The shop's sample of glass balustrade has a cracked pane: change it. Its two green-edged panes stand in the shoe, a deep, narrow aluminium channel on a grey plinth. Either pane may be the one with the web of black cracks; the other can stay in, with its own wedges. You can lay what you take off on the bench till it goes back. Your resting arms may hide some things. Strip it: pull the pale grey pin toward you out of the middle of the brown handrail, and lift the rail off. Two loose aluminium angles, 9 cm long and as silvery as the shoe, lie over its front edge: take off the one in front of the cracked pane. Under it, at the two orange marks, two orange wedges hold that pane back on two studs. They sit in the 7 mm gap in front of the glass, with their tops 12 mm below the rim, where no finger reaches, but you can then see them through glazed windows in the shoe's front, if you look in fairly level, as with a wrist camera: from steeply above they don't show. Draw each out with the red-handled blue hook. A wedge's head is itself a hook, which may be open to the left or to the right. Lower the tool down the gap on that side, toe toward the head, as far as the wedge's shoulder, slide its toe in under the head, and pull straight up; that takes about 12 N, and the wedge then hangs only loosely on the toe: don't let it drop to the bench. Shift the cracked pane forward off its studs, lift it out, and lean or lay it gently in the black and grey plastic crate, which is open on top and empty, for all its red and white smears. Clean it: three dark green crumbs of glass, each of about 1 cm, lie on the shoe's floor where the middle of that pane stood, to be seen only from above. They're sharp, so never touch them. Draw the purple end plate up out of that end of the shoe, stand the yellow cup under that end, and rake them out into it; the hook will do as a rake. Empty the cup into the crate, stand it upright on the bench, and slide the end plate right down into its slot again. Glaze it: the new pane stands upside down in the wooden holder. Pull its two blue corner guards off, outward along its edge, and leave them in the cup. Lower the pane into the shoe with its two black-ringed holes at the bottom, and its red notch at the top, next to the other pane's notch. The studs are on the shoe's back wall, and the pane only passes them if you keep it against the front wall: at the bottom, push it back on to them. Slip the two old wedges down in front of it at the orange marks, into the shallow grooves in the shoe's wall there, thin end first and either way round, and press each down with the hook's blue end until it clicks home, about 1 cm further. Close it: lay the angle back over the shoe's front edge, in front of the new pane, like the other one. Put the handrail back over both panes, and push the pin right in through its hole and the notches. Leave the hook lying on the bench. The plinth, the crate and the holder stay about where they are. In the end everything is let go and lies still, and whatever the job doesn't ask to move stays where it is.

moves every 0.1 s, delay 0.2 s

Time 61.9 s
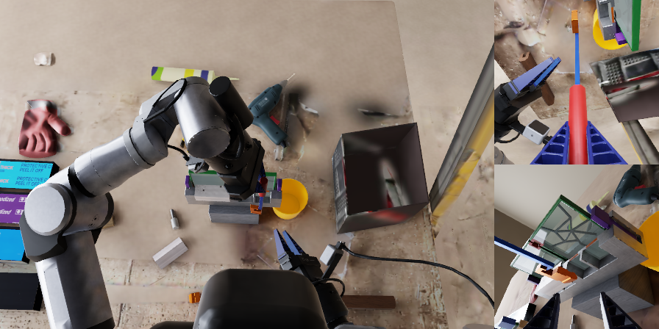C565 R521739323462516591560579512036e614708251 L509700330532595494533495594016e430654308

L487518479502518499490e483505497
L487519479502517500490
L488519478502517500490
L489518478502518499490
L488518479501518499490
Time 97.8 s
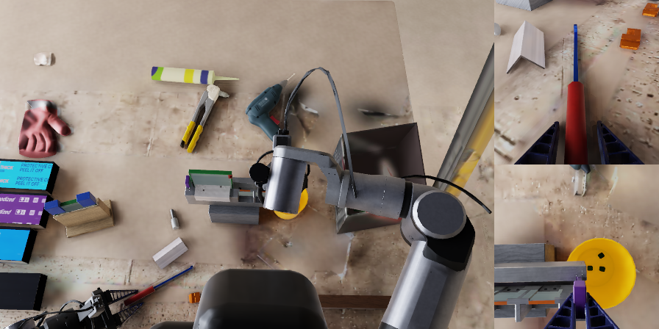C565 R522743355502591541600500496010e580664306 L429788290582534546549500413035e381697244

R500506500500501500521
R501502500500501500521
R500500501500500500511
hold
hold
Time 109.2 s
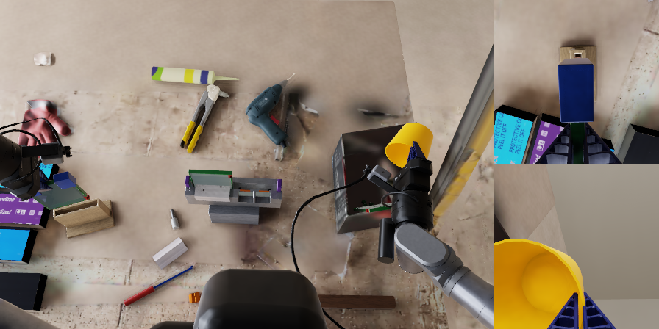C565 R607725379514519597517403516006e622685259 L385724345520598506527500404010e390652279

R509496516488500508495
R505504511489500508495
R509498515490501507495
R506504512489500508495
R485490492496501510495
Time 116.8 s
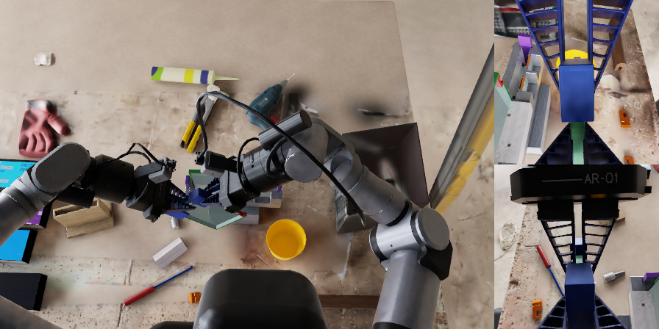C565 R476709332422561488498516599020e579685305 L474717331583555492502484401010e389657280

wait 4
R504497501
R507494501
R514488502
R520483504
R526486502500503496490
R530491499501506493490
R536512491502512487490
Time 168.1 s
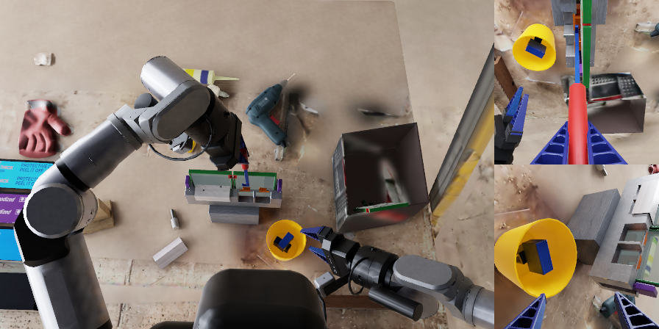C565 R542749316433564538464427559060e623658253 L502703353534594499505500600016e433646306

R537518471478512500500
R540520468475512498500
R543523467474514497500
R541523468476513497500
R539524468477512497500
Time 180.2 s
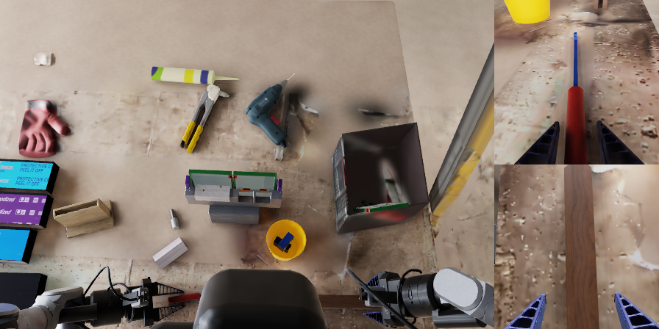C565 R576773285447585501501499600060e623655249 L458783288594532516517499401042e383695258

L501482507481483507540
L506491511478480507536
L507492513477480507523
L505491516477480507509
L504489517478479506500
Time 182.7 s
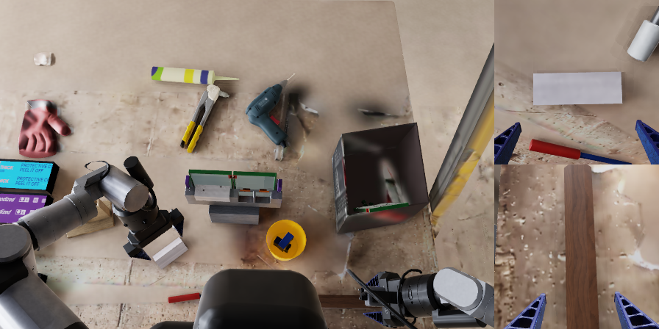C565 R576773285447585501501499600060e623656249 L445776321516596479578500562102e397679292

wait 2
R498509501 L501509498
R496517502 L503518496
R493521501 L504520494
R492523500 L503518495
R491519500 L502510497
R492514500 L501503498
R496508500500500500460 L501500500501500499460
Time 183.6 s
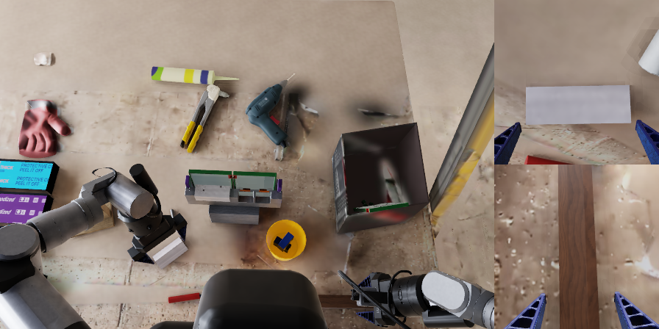C565 R572782286447585501501499600060e624663252 L446784319516596479578501562102e398682293

R499503499500500500460 L501500501501500499460
R501501500500500500460 L500500500500500500460
R501501500500499500469 L501500500500500500460
R501501500500500500469 L501500500500500500460
R500501500500500500469
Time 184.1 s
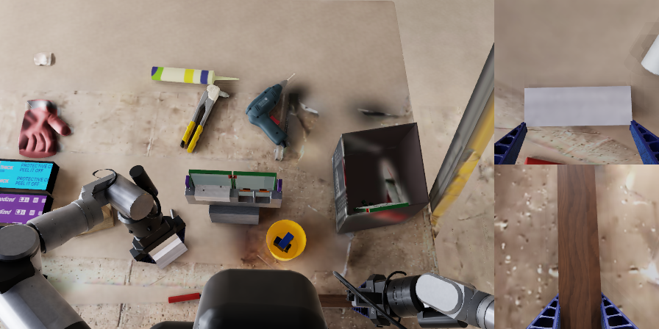C565 R571784286447585501501499600032e624666253 L446784319516596479578500562092e398682292

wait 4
L500489500
L501478500
L511465507509502503490
L521457511518504505490
L536454512522511505490
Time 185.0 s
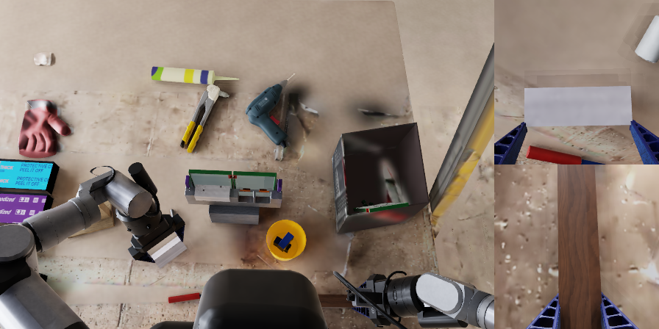C565 R571784286447585501501499600032e624666253 L447776320513598484578500563092e398678293

L544456513524515507490
L552459512523521508490
L554463511520525508490e536499527
L556468512517526507490e543503528
L558473512515526507490
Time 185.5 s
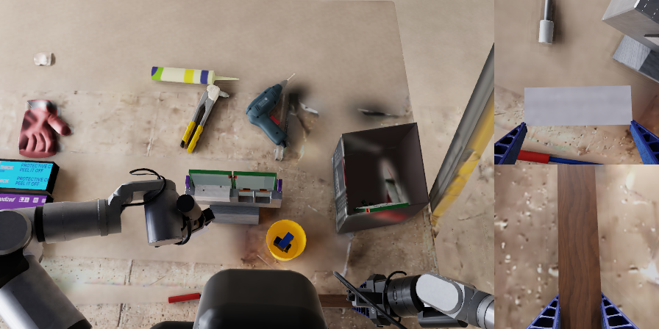C565 R571784286447585501501499600032e624666253 L470754328501597524594491534092e408668300

L557478516514522507490
L556482518512518506490
L548490521510511505490
L540496523508505503490e541511507
L523504519505501502490e524514504
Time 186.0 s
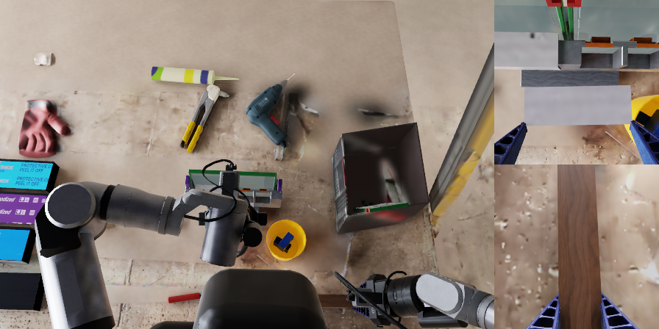C565 R571784286447585501501499600032e624666253 L502744338503588547600499495092e433668311

L512508514503499500490
L502506508
L500503502
hold
hold
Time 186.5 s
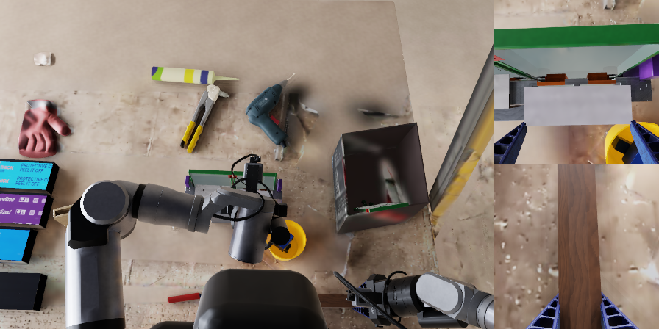C565 R571784286447585501501499600032e624666253 L506745343502586551600500495092e442671312

hold
L499504506500499500490
L500507511
L499508510
L499508506499499499490
L500505503499499499514
L499501501500499500512
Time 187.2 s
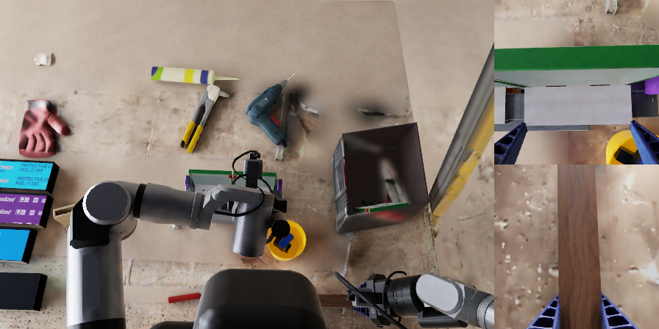C565 R571784286447585501501499600032e624666253 L507748347502586550600500496092e442673312

L499501501500500500510
L497502501
L497502501
L497501501
L497501501
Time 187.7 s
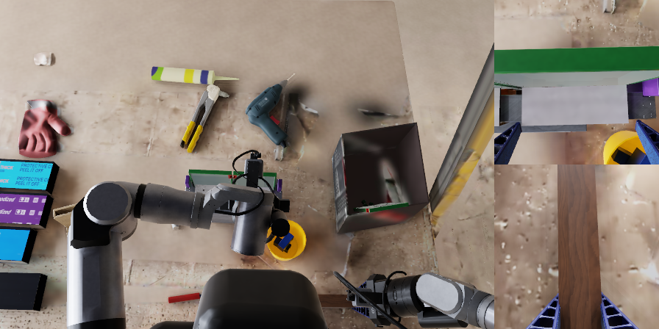C565 R571784286447585501501499600032e624665252 L507748346503586550600499495101e440672312

L497502501
L497502501
L497501501
L497501501
L497502501
L497502501
L497501501
L497501501
L497502501
L497502501
L497501501
L497501501
L497502501
R500491500 L497493496
R500480500 L496484492
R489466506498498505490 L482482488502502497460
R478458513496495511490 L466487485503505494460
R469457523496494513490 L453504485505501492460
R465460528496494513490 L447515488508496490471
R459462530497495512490 L443527485505492493484e441527473
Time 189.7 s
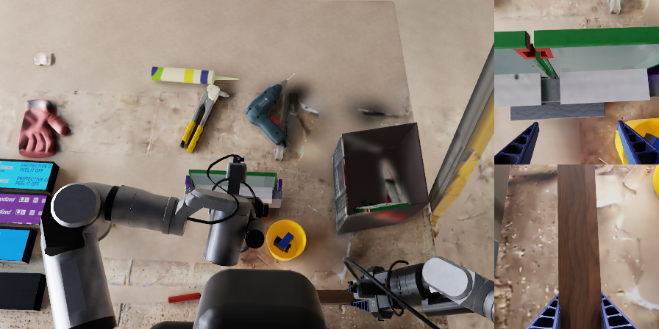C565 R561765291435575491494506600032e623662255 L491743342511581558599490495053e422673307

R460464531498497509490 L445530485503489496494e452530471
R458464532499497507490 L447534488500487499500
R458464533500498505490 L448537491497487502500
R459464533502500501490 L452540496494488505500
R459465533e489509527 L454542499492488506500
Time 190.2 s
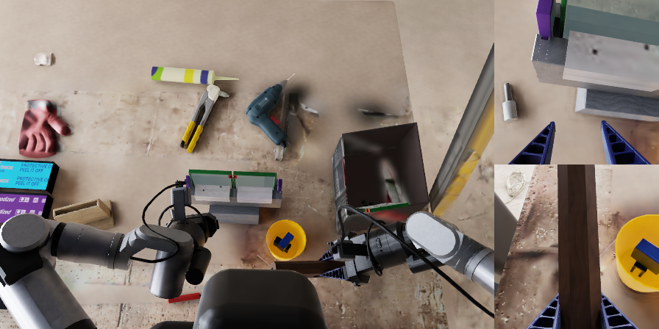C565 R541749305426565485489509599032e621668265 L466758337504578562598485513042e403682297

R457466533503500497490e485508532 L463537502492489506500e497517493
R458467535504502495490 L471533503492491507500e502518497
R459466537505502494490 L484523504495494505500
R460469537504503493490 L490516504497496503500
R460471539504503492490 L495508502498498501500
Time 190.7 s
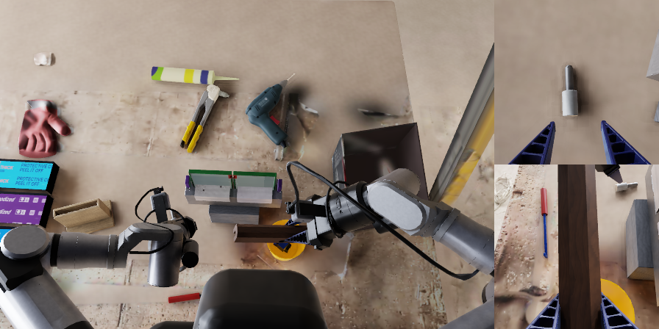C565 R520732323431571491494506600032e610669283 L450775338486585551595498530042e400688293

R460473541504503491490 L498503500
R462476544504504492490
R464479546503504492490
R470488543502503493490
R474495540502503495490
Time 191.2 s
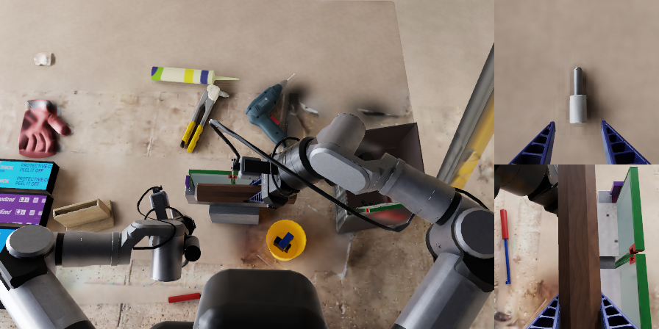C565 R499720344442582500501501600032e589664301 L449778338484586549595499531042e401689294

R486505527501503496490
R494509515
R500507506
R500502501
hold
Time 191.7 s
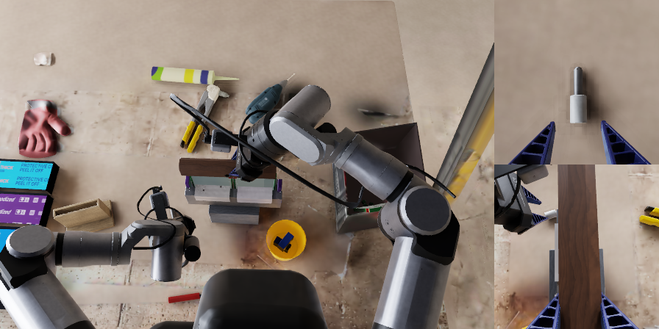C565 R491721356447585503504499600032e573663308 L449778338484586549595500532042e401689294

hold
R503503500500500501507
R506505500500500503500
R507506500500500504500
R505506499500500504500
R503506498
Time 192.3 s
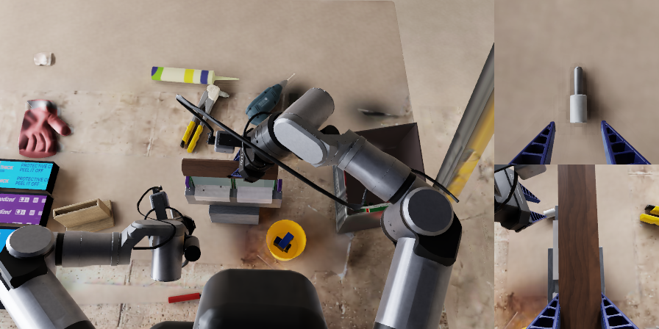C565 R493723356444583503504499600032e575664308 L449778338484586549595500532042e401689294

R501506499
R500509499
R500513499
R500514499
R500512499
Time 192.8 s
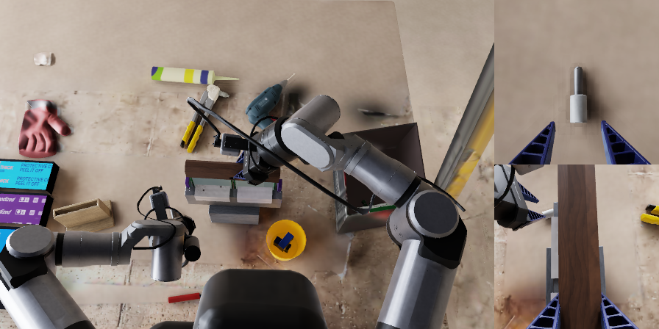C565 R494728356443582503504499600032e577667307 L449778338484586549595500532042e401689294

R500507499
R500504499
R500503499
R500503499
R500503499
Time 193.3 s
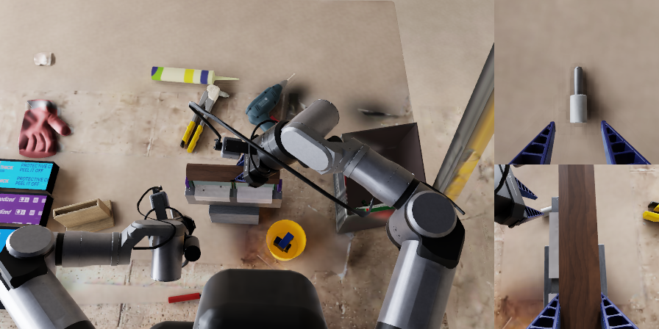C565 R494730356442582503504499600032e577669307 L449778338484586549595500532042e402690294

R500503499
R500502499
R500502499
R500503499
R500503499
R500502499
R500503499
R500503499
R500502498 L499507502
R500502498 L499514503500501500500
R500503499 L499519503499502501500
R500503499 L499521504
R500503498 L499517504
R501503498 L498514503
R501502499 L500507502500501500460
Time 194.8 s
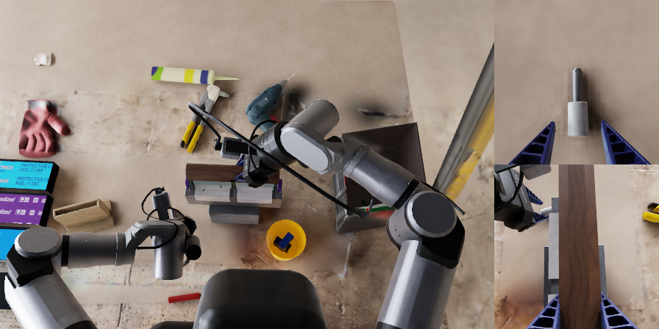C565 R494730356442582503504499600032e577669307 L448786340484586549595500531042e403693294

R501502499 L500502500500501500460
R501503498 L501500500501501500472
R501503498 L500500500501501500483
R501503499 L500500499500500500483
R501503499 L500500500500500500483
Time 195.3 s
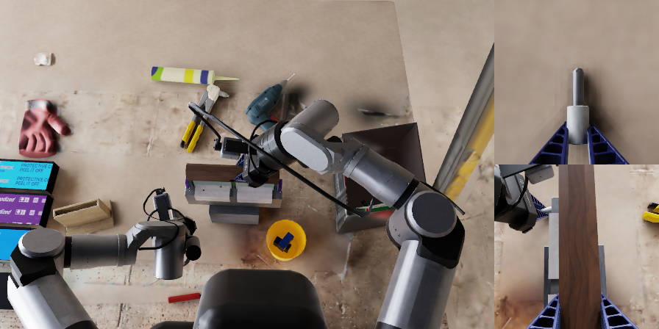C565 R494730356442582503504499600032e577669307 L448788341485586549595500530018e403694293

R501503498
R501502498
R501502499
R501503499
R501503498
R501503498
R501502499
R501502499
R501503498
R501503498
R501503499
R501502499
R501502498
R501503498500500500521 L500490500
R501503499500500500521 L500479500
R508492499499501499511 L504466495497508494490
R514481500 L507460487493516488490
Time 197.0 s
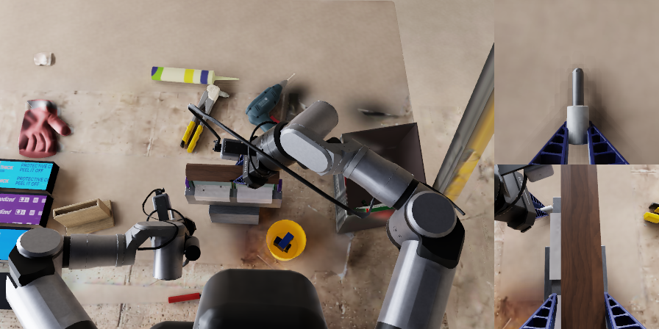C565 R493731356442582503504499600051e580668306 L448784340484586549595501530018e400690292

R520467497501503506500 L508455483491517488490
R524459492502505513500 L511453481489516490490
R522473484505510519500 L515449482489513494490e490469487
R515489476507513523500 L518447484490510498490e498478496
R513507469507512521500 L527447488494507502490
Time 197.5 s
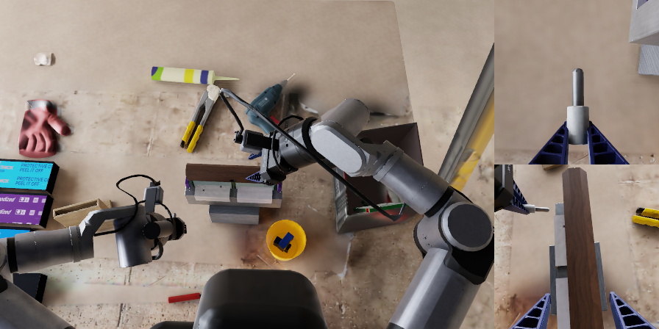C565 R504716353427567516517496598052e597667295 L454760328513595527599486501018e393670287

R512513470508512518500 L532447494499504505490
R512520469508511516500 L545454501507503505490
R512524471507511516500 L551462510513501506490
R512529471506511517500 L555475514516501505490e556505541
R513530472507512517500 L555484520520501503490e560508535
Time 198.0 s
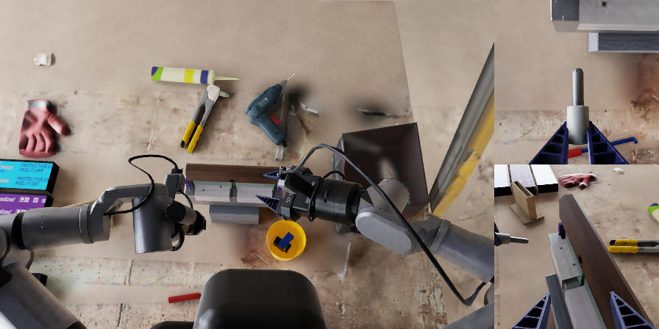C565 R510722342416537540540490591052e617674274 L471739327505595531600495498018e404665296

R512530475505511517500e506531477 L544493518519501501490
R509528478504510517500 L532497517517501501490
R508521487502507513500 L518500514512501501490
R506515492500505508500 L509500512508501501490
R503506498501503504500 L502500507504499501490e506492501
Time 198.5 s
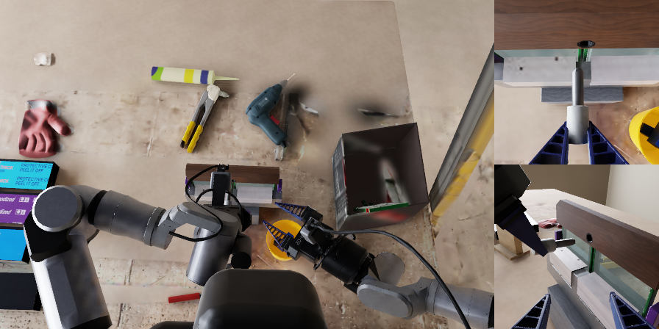C565 R515734331419506558558496582052e620686263 L492735337504580559600499495018e426667309

R501504499 Le503491500
L500498501
hold
hold
L500500505500500499505
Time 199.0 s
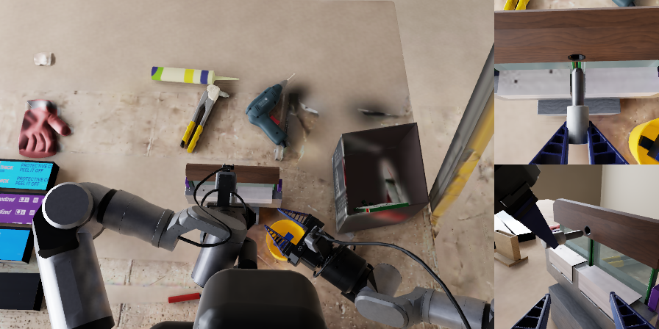C565 R516736331420503560560497580052e620690262 L492735339503578562600500496018e429666310

L500500509501499499500
L500500510
L500501508
L501500508e501492499
L500500508e501491499
L499499509
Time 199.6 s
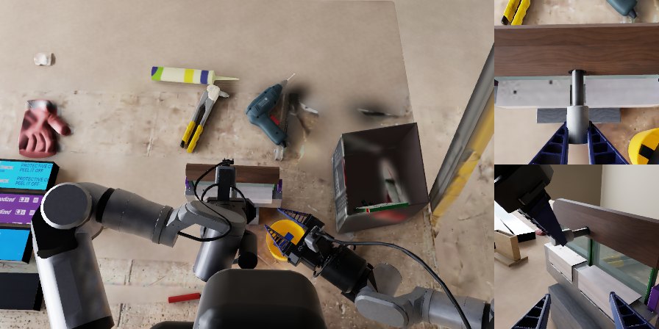C565 R516736331420503560560497580052e620690262 L493735343503578562600500496018e428665310

L500499508
L500499505
L500500502
L500500501
hold
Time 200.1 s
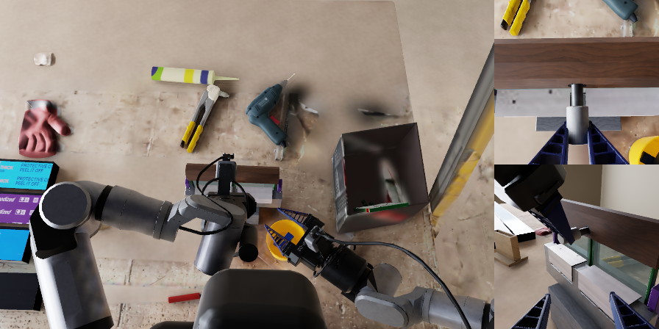C565 R516736331420503560560497580052e620690262 L493735345502578563600500497018e428664310

L500500507
L500500512
L500499512
L500500510
L500500506
L499500502
